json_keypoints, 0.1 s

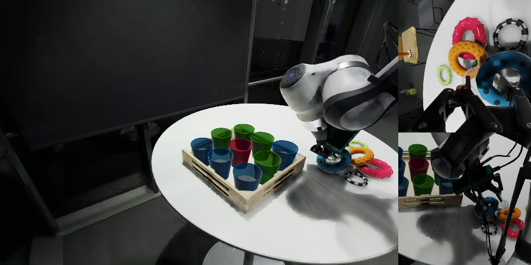R 528 -89 65, -21 -62 -75, 6 76 -65, 50. Camera 286 563 448, 76 -42 -49, -51 -86 -4
{"arm": {"points": [553.3, -14.1, 155.0, 525.9, -115.4, 87.2, 530.3, -62.3, 42.0]}}

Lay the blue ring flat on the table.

{"arm": {"points": [550.3, -15.0, 154.7, 524.9, -99.5, 72.1, 526.9, -76.5, 53.3]}}
